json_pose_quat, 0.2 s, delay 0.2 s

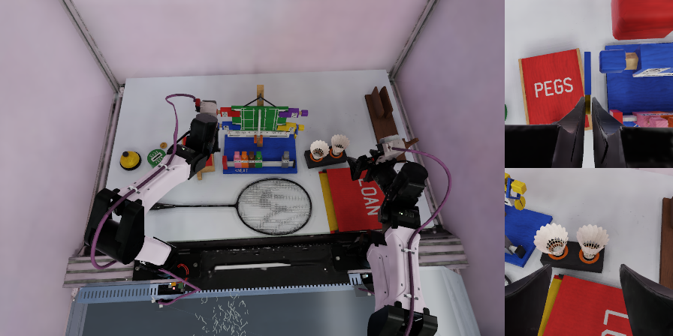R 261 -291 189, 95 27 -17, 27 -96 0, 70. L 374 165 146, 82 -5 -57, -9 -100 -4, 4. Camera -184 38 978, 47 -1 -88, -4 -100 -2
{"right": {"position": [0.261, -0.291, 0.189], "rotation": [0.087, -0.758, -0.105, -0.638], "gripper": 0.070}, "left": {"position": [0.374, 0.165, 0.146], "rotation": [0.005, 0.884, -0.048, 0.465], "gripper": 0.004}}

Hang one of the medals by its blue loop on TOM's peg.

{"left": {"position": [0.383, 0.162, 0.151], "rotation": [0.005, 0.881, -0.037, 0.473], "gripper": 0.000}}
